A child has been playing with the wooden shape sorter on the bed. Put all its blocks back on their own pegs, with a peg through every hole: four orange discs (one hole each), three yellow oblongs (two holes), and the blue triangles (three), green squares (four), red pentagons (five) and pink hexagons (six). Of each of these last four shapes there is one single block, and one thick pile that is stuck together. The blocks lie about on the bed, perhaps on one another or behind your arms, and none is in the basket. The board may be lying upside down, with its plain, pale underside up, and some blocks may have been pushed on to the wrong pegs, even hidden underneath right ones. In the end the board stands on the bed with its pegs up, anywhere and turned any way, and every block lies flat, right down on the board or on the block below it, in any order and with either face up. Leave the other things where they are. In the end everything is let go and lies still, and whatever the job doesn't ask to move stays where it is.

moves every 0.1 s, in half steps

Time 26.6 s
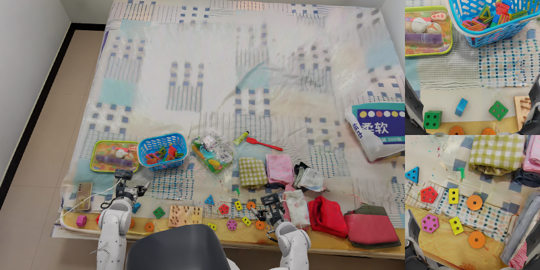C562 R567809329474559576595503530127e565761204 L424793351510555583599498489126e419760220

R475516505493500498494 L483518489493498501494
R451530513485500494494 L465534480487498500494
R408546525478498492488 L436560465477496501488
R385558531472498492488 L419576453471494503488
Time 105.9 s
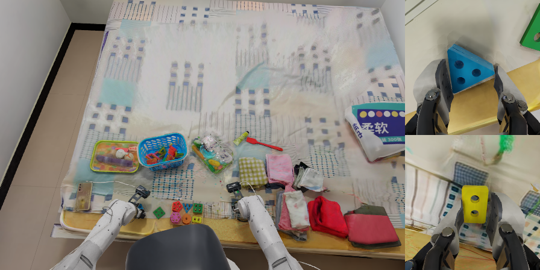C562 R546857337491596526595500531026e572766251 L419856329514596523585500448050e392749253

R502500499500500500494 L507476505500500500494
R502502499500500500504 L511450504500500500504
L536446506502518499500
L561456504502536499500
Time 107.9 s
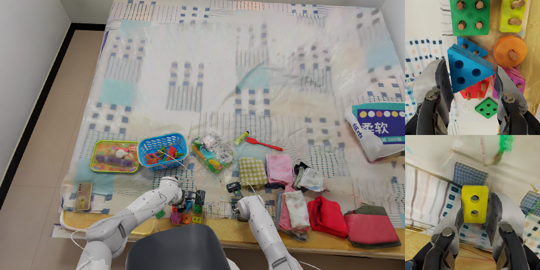C562 R546857337491596526595500531026e572766251 L478841332527596497491499400050e417743280

L504498502
L504498502
hold
L504498502
L504498502
L504498502
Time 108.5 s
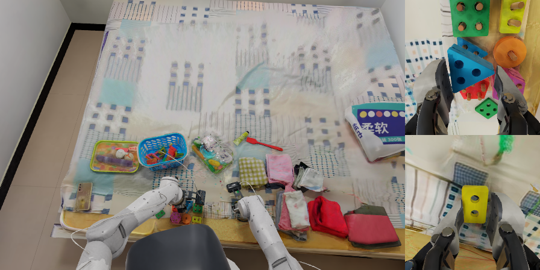C562 R546857337491596526595500531026e572766251 L479840332528596497491499400050e417743280

hold
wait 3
L497502500
L494506500
L493508501
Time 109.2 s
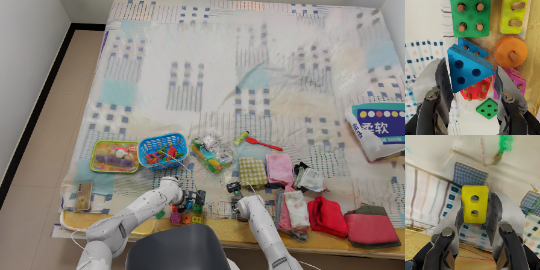C562 R546857337491596526595500531026e572766251 L479841332528596497490500400050e417742281

L494508500
L497506497e497488513
L499506496e497486513
L488508502
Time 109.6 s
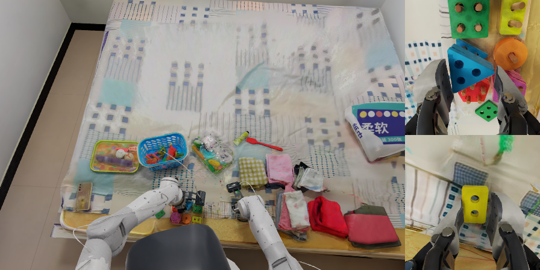C562 R546857337491596526595500531026e572766251 L479842331528596497490500400050e417741282

L490506503
L498506501
L506504498
L503506497
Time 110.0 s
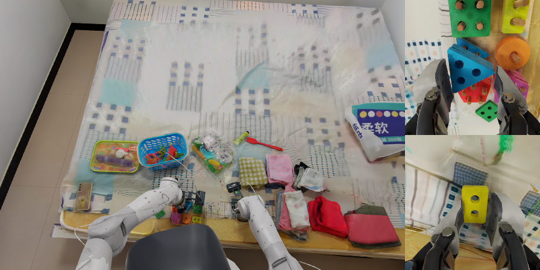C562 R546857337491596526595500531026e572766251 L478843332528596497490500400050e418741282

L498508501e505490512
L497506500e503490510
L496500501
hold
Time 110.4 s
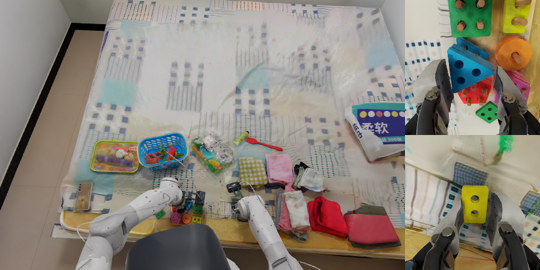C562 R546857337491596526595500531026e572766251 L478844332528596497490500400050e418740283

hold
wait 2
L498516501
L500530500
L500530497
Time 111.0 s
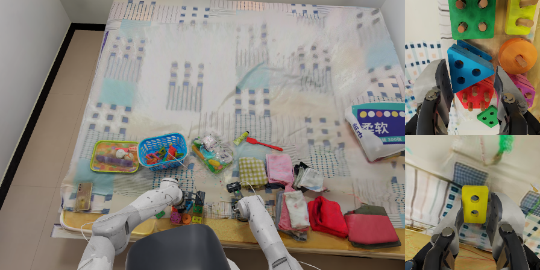C562 R546857337491596526595500531026e572766251 L478847332528596497491500400050e421740284

L499526496
L499514496500502500514
L500506494500502500511
L502504496498500501507
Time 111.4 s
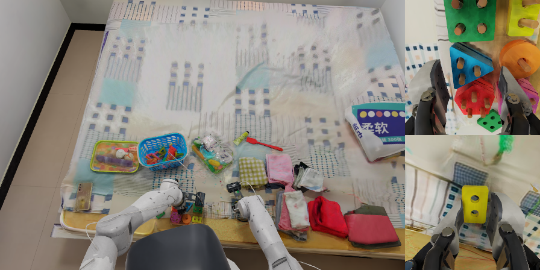C562 R546857337491596526595500531026e572766251 L478849332528596497490500401060e423740283

L500504497
L502502496
L502500496
R496476498 L502476496
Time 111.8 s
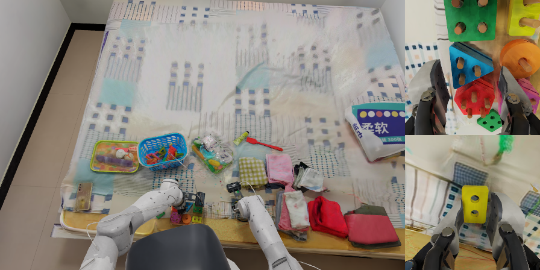C562 R546857337491596526595500531026e572766251 L478849332527596497490500400060e424740283

R492452496 L502450496
R465446498504482502500 L494452500
R442456494504464502500 L487466500e455480509
R415466477501448502500 L445480497e437478503
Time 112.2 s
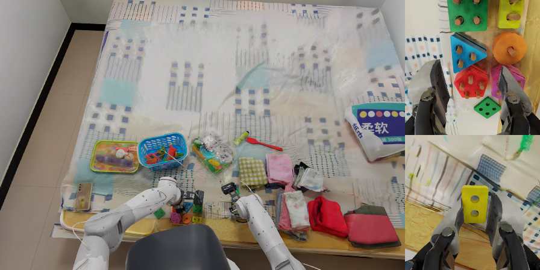C562 R539849333487596523588500547026e575765249 L476841331528596497491499400060e412738284

R397466474501440502500 L405486499
R387462475503436500500 L373490495
R387462475504436502500 L364488491
R383462473503434503500 L372490490
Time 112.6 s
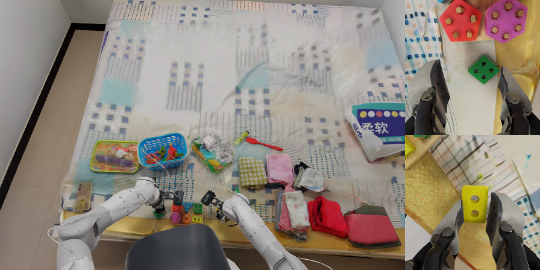C562 R518844325478597515558501581026e574765253 L451838331527596497490500400060e396733281

R383464473503434503500 L389492492
R390468478504440502500 L425494495
R398476478504444502500 L448496497e473474499
R421486483501456502500 L479498497e488478507
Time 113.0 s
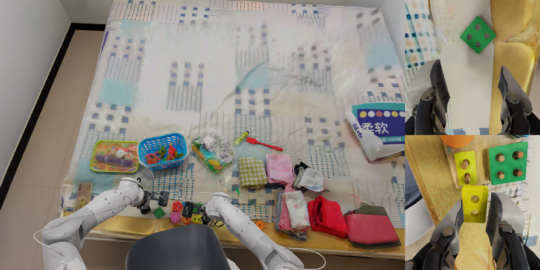C562 R498839319473596505520501598026e568765260 L437837330528596497490500400060e387728278

R441496489501466502500 L489500499
R467508499501482502500
R481518503
R491512505
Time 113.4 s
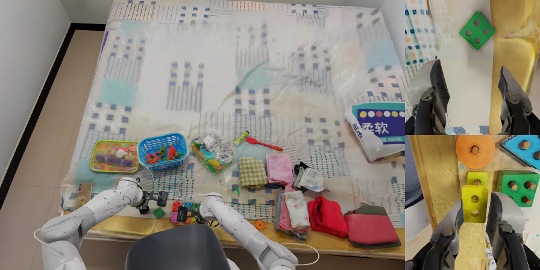C562 R493842318473596502509501600026e564765263 L436837330527596497490499400060e387727279

R493500504 Le500492506
R492494506 Le500492506
R492492506
R492492506
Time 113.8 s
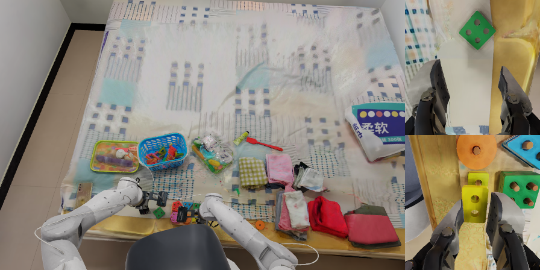C562 R493843317473596501509501600026e564765263 L436837329527596497490499400060e387726280

R492494506
R492494506
R492492506
R492492506
R492492506
R492492506
R492492506
R493494504
R494498502
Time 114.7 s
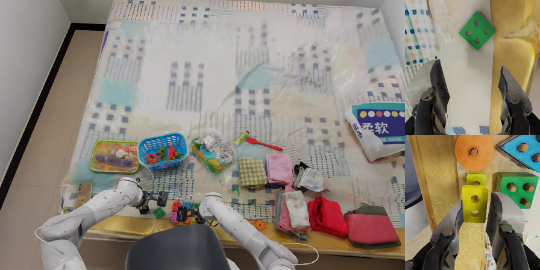C562 R492842318473596502509500600026e564765263 L436837329527596497490499400060e387726280

R496498501
hold
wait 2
R501506502500496500500
R500510503500492500500
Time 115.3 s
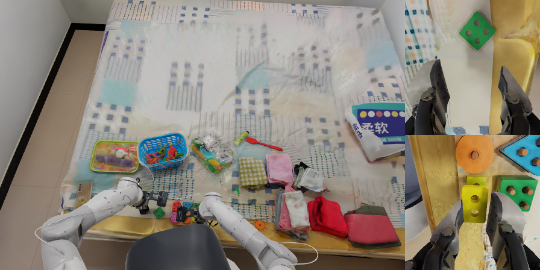C562 R491842318472596501507500600026e564765263 L436837329527596497490499400060e387726280

R501512502
R503510500
R500508497
R499506498
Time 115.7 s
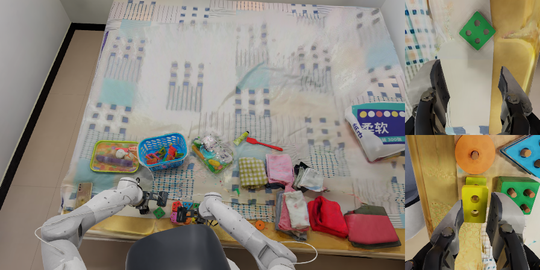C562 R491844318472596501505500600026e563765264 L436837329527596497490499400060e387726280

R500506500e506494510
R507508502e510492512
R508508504
R501508502
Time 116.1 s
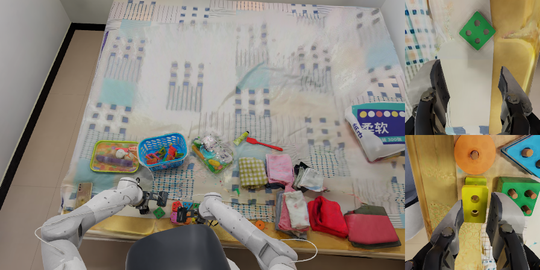C562 R491845318472596501505500600026e564764265 L436837329527596497490499400060e387726280

R498506501
hold
hold
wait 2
R500514500
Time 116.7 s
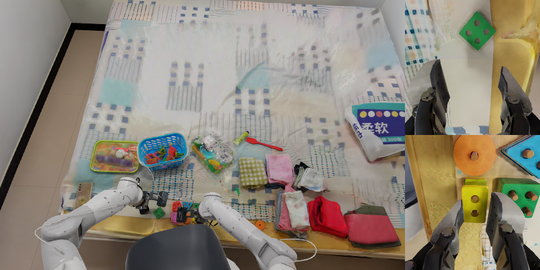C562 R491846318472596501505500600026e564764266 L436837329527596497490499400060e387726280

R500528500
R502522499500502500514
R503508500499502498507
hold
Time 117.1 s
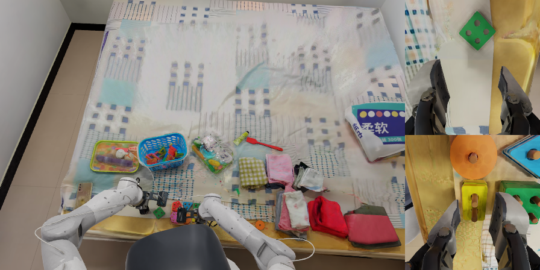C562 R491849319472596501506500600034e563764266 L436837329527596497490499400060e387726280

hold
hold
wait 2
R500474500
R500446500
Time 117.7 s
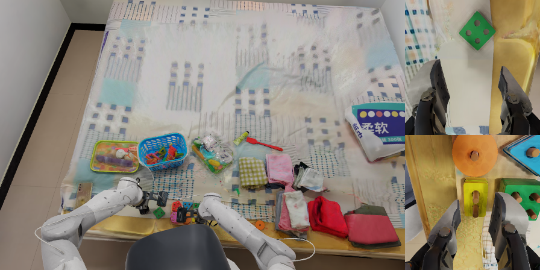C562 R491846318473596501506501600034e563764266 L436837329527596497490499400060e387726280

R498442501501500502523
R503452500501500502523 Le502486512
R523480496501508502514 L504508499500486500500e500494506
R541504496501514502500 L503514497501472502500
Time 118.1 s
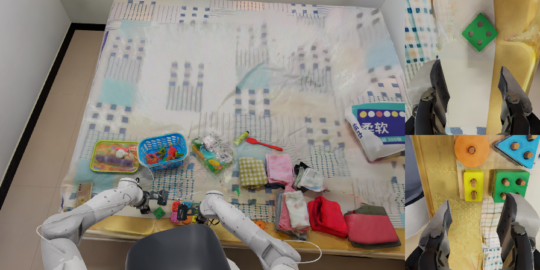C562 R494838319472596502509500600055e568763264 L437838330528596500498500400060e387725280

R580518490500526500500 L511526491500454500500
R609514490500536500500 L514532488499440498500
R631516484499542498500 L517534486497436500500
R635516483499544498500 L517534486497436500500
